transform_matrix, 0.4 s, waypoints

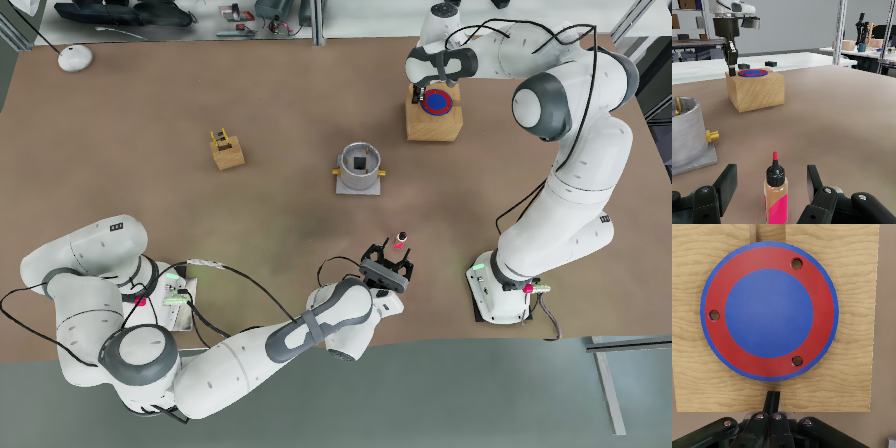R 587 -322 118, 0 0 -100, -100 5 0, 0. L 58 -205 145, 82 -50 -27, -52 -85 0, 62. Camera -260 -12 1160, 36 -2 -93, -4 -100 1
right matrix: -0.051 -0.999 -0.002 0.587 -0.999 0.051 0.000 -0.322 0.000 0.002 -1.000 0.118; gripper: 0.000
left matrix: 0.235 -0.520 0.821 0.058 -0.140 -0.854 -0.500 -0.205 0.962 0.003 -0.274 0.145; gripper: 0.062

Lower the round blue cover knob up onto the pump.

right matrix: -0.046 -0.999 0.002 0.583 -0.999 0.046 0.000 -0.347 0.000 -0.002 -1.000 0.119
left matrix: 0.233 -0.519 0.822 0.058 -0.142 -0.855 -0.499 -0.205 0.962 0.000 -0.273 0.144
